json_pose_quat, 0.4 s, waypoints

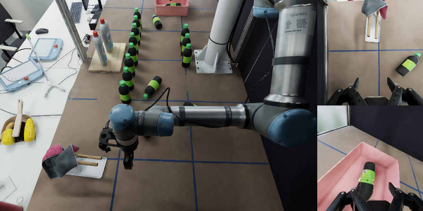R 318 -748 112, -66 3 -75, -32 89 32, 88. L 505 852 214, 2 2 -100, -2 -100 -2, 88. Camera 381 1143 993, 2 -58 -81, -100 -2 0
{"right": {"position": [0.318, -0.748, 0.112], "rotation": [0.343, 0.210, -0.911, -0.095], "gripper": 0.088}, "left": {"position": [0.505, 0.852, 0.214], "rotation": [0.009, -1.000, 0.010, -0.010], "gripper": 0.088}}

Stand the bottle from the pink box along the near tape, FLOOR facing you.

{"right": {"position": [0.305, -0.780, 0.097], "rotation": [0.335, 0.137, -0.925, -0.118]}}
